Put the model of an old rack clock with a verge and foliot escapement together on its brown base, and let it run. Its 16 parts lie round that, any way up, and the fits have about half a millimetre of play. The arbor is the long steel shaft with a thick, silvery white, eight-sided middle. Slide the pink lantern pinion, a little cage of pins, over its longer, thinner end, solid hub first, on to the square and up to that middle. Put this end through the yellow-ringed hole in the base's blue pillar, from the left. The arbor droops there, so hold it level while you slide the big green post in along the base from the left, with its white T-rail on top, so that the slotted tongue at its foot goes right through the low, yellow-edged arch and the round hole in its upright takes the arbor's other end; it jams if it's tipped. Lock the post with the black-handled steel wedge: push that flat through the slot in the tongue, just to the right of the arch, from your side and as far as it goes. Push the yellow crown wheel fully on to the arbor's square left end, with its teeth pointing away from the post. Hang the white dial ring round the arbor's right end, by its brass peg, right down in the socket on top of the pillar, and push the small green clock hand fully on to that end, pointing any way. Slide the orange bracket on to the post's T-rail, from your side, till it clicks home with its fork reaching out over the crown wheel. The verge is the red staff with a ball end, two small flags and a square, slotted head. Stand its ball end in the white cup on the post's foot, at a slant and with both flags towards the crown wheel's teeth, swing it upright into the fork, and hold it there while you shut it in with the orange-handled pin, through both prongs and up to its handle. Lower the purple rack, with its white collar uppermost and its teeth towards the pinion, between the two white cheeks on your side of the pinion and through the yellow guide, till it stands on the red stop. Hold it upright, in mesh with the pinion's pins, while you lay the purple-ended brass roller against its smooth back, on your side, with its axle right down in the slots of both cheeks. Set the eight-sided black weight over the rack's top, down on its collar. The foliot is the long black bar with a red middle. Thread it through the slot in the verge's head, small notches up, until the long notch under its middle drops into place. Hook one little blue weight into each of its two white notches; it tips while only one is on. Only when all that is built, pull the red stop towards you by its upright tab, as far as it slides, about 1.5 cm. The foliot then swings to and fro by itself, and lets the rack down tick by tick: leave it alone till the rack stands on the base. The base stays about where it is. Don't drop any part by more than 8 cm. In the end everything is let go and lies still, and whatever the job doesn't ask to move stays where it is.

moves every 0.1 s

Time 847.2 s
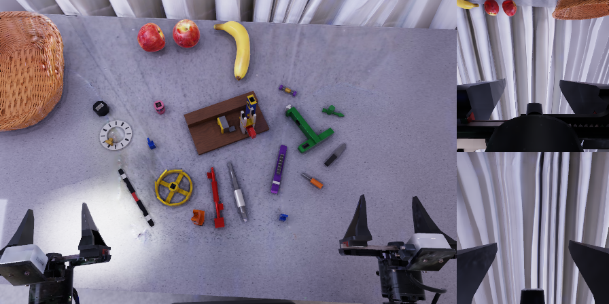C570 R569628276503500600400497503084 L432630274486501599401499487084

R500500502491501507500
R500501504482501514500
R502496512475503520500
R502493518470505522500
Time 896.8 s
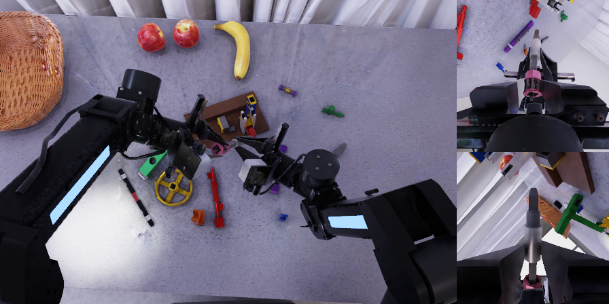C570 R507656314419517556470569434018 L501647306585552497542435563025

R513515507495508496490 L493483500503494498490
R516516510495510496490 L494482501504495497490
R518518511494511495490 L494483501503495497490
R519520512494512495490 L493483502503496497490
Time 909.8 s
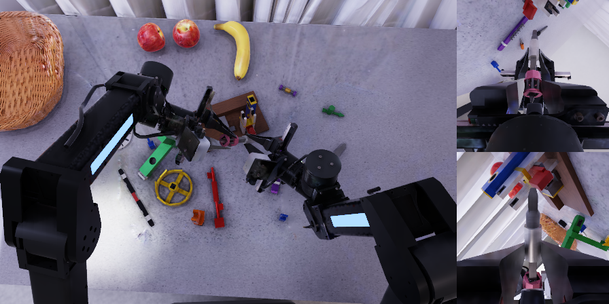C570 R513661318428524565464567435018 L506652312590539481542434562025

R492499492500494500490 L499500504
R492500492500494500490 L499500505
R492500492500494500490 L500500505
R492500492500494500490 L500500505
R492500492500494500490 L500500505
R492500492500495500490 L499499502502499500490
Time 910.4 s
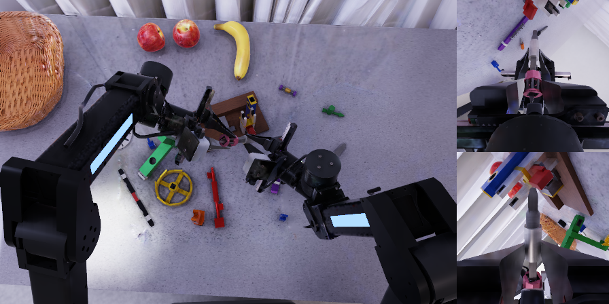C570 R513661318428525565464567435018 L506652312590539481542434563025

R493500492500495500490 L498498500502499501490
R493499493501495500490 L496495499503498501490
R494499495501495500490 L495493499503497501490
R495500496501497500490 L494491500503497500490
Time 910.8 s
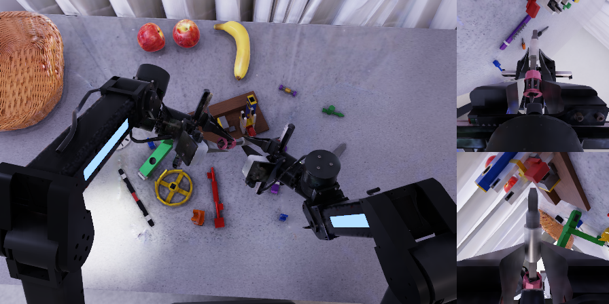C570 R511660316426524562466566434018 L505652310590541483542434563025

R498501498 L493489500503496500490
R500503499 L491488499503496499490
R502504500 L491486499502496499490
R505506502498502498490 L492486499502496498490
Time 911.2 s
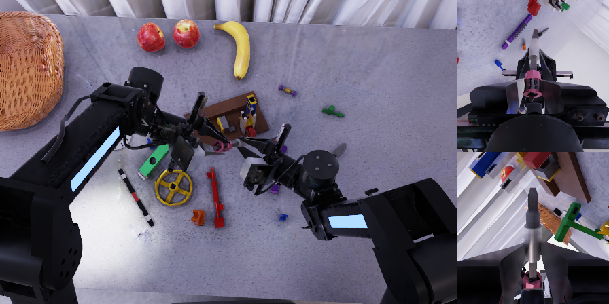C570 R509659315422521559468568434018 L502650308589543487541433562025

R507506504498504498490 L492485499501496498490
R509508505498505498490 L492485500501496498490
R509508506497506498490 L493484500502497497490
R510508506497506498490 L493484501502497497490
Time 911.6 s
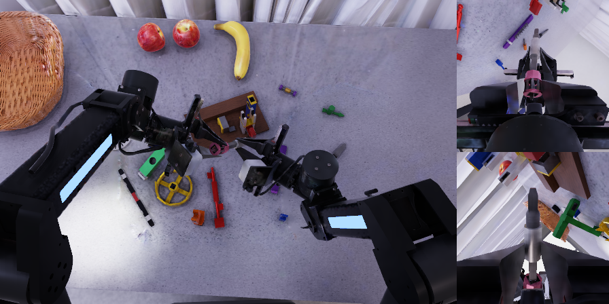C570 R508658314421521558470569434018 L501649307589544490540433562025

R509508506497506498490 L493484501501497496490
R506504504498504500490 L495486502501498496490
R498498501 L499488501501499496490
R497496500 L500489501501500496490
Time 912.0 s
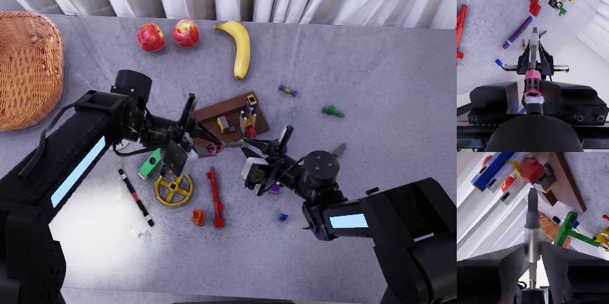C570 R511662316425525562468567434018 L499648307589545492539433563025

R497496500 L500489501501500496490
R498496500 L501490501500500496490
R499496500 L501490501501500496490
R499497499 L501491500501500497490
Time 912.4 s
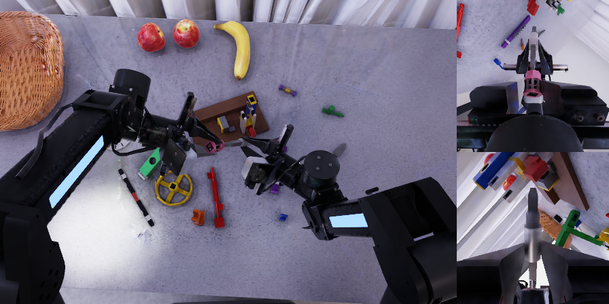C570 R511660316425523562467568434018 L499646307590543492538432563025

R499499499 L501493500
L501496500
R500502499 L501497500
R500502499 L501497500
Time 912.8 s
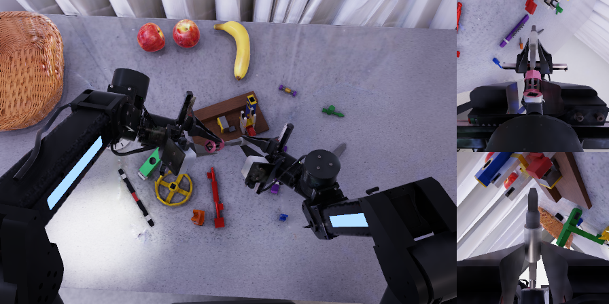C570 R511660316424522562467568434018 L499646307590543493537432563025

R500502499 L501498500
R500502499 L501498500
R500502499 L501498500
hold
L500498500
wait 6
L499497499499501498490
L497496497498501497490
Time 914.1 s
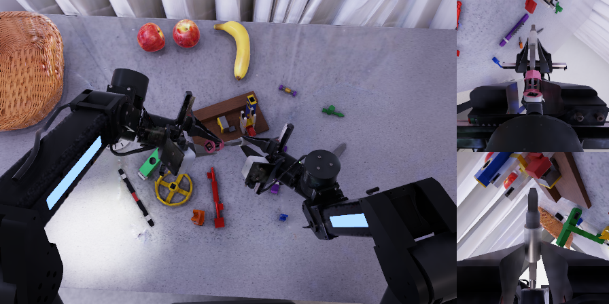C570 R511660316424522561466567434018 L499645307590542493537432563025

L496495496498501496490
L495496496497500496490
R499496501 L495502497
R501490507503502501490 L492512497496499504490
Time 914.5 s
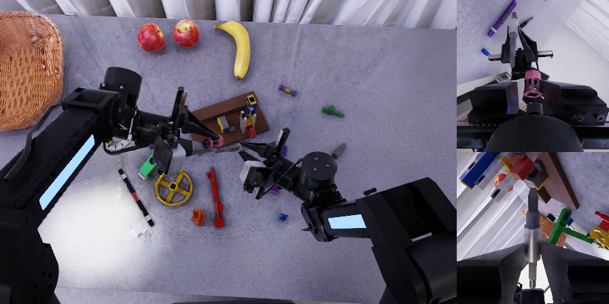C570 R509662314423526559470566432018 L498639306595531492529427562025

R503492506503502501490 L492515497496499506490
R503494505 L494516498496499507490
R502496503 L496517498496499508490
R501498502 L496517498496499507490
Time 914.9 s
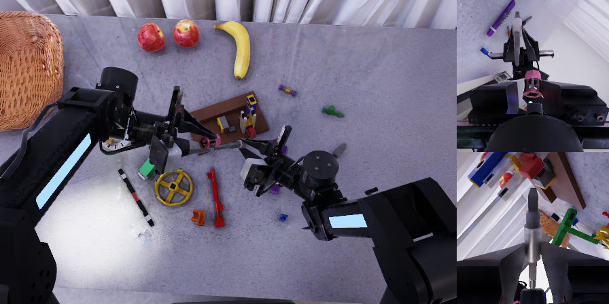C570 R510661315424524560468567433018 L497638307595530492528427562025

L496518498496499507490
L496518498496499508490
L496517499497499507490
L497512499498499505490
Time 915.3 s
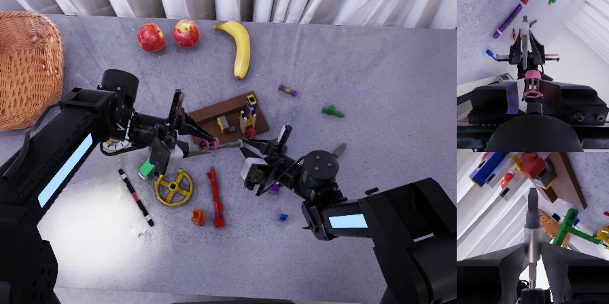C570 R510661315424524561468567433018 L496641306594534492531430564025

L498507499499500503490
L499503500
hold
hold
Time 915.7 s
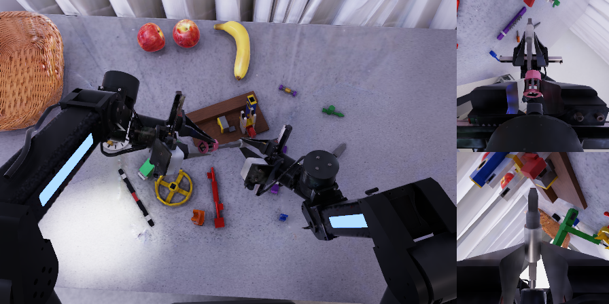C570 R510661315424524561468567433018 L496643306593536491533431565025

hold
L500502500
L501504499500500498490
L501507499
L502507500
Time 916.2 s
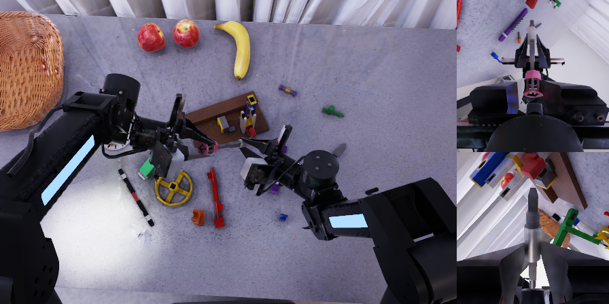C570 R510661315424524561468567433018 L496645306593536492533431564025

L503503501
L504502501
L505503502
L505503502
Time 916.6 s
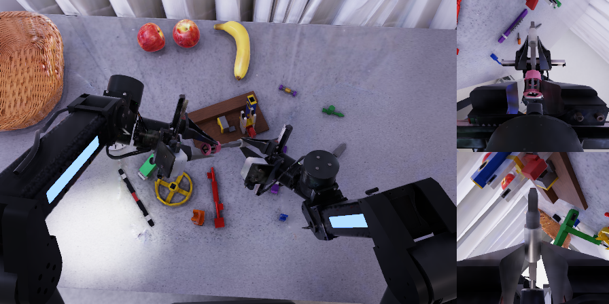C570 R510661316424524561468568434018 L497646306593535491532430564025

L505504503
L505505503
L505504503
L505504503
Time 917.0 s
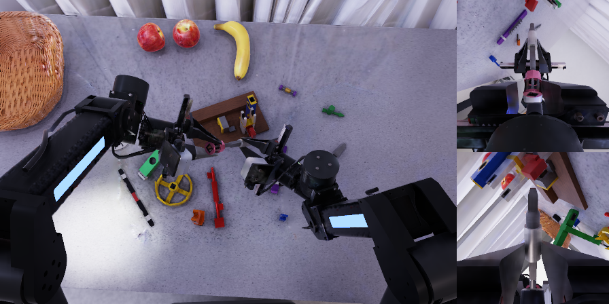C570 R510661316424524561468567434018 L499648307593535491532430564025

L505505503
L504505503
L504505503
L505505503
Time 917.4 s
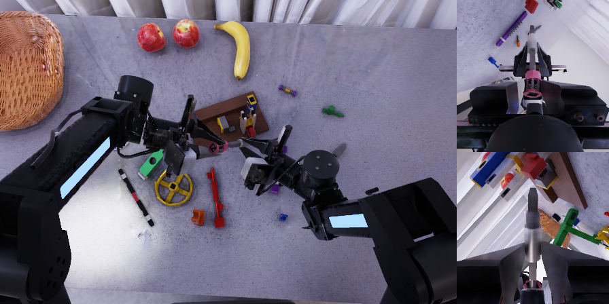C570 R510661316424524561468567434018 L501649308593534491532431565025

L505505503
L505505503
L505505504
L504505503
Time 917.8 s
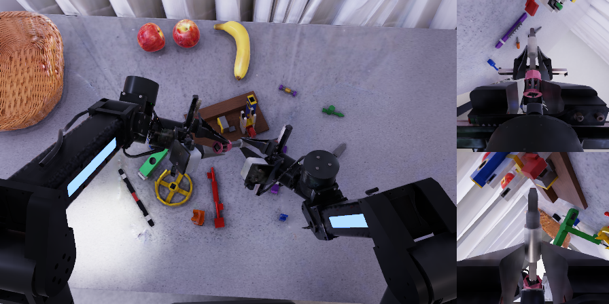C570 R510661316424524561468567434018 L503651309593534491532431565025

L504505503
L505504504
L505504504
L505505504
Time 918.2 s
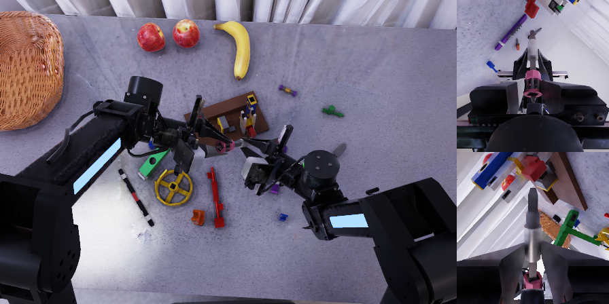C570 R511661316425524561467567434018 L504653310594534491531431565025

L506506504
R498498499 L505506504
R497497498 L506507504
R496497498 L507508504
